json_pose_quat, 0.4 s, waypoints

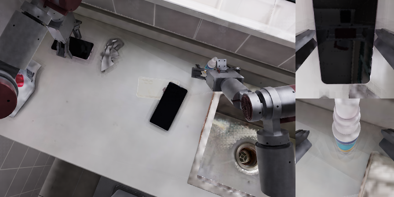R 639 -130 46, 55 21 -81, 35 -94 0, 81. L 545 356 36, -1 8 -100, 100 4 -1, 71. Camera 275 -32 810, 23 8 -97, 35 -94 0
{"right": {"position": [0.639, -0.130, 0.046], "rotation": [0.054, -0.936, -0.171, -0.304], "gripper": 0.081}, "left": {"position": [0.545, 0.356, 0.036], "rotation": [0.033, -0.693, -0.719, -0.026], "gripper": 0.071}}

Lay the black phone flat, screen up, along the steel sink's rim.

{"right": {"position": [0.612, -0.135, 0.055], "rotation": [0.058, -0.935, -0.174, -0.303], "gripper": 0.083}, "left": {"gripper": 0.058}}
